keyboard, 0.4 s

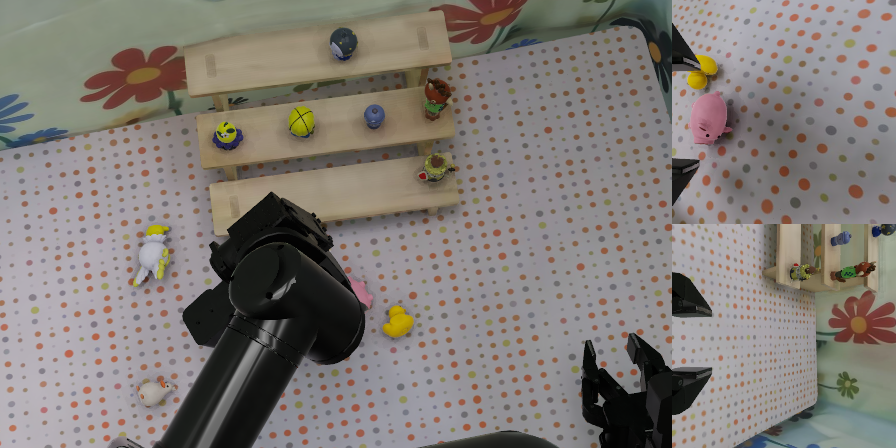R 292 1038 125, -13 58 81, 99 -1 16, 40. L 7 1140 211, 40 91 -6, -50 28 82, 67. Camera 1196, 0 97 25, 100 0 0

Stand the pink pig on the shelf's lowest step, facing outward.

L> d1 f7 w1
